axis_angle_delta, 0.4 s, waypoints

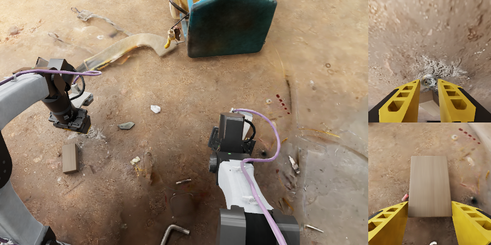R 424 -170 45, 63 -9 -77, -12 -99 2, 69. L 340 297 34, -4 -1 -100, 4 -100 0, 27. Camera 101 -106 744, 43 12 -89, 26 -97 0

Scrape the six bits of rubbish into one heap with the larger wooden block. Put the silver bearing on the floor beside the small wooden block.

right position: 6.9 3.5 2.0; rotation: -0.17 -0.60 -0.78 13.3; gripper: 2.8
left position: 0.3 0.4 -1.6; rotation: 0.23 -0.87 -0.44 2.3; gripper: 0.0
